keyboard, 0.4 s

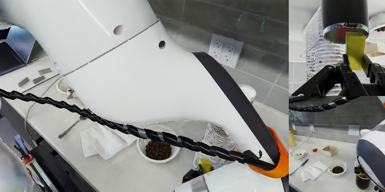R 164 536 274, 13 56 82, -98 -4 18, 28. Camera 695, 0 69 72, 100 0 0

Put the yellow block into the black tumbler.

> a2 f22 s4 z14
